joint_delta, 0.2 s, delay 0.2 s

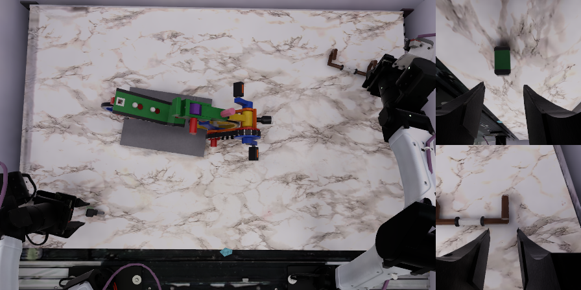R joints -14 124 91 -4 2 1, 560 -445 71, 76 -23 -60, -29 -96 0, 35. L joints 24 80 52 -63 3 -53, 189 351 70, 1 -4 -100, 97 -22 2, 44. Camera 301 0 853, 8 -1 -100, 0 -100 1

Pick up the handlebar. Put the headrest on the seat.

R499496498501496501499 L500500503492490500499
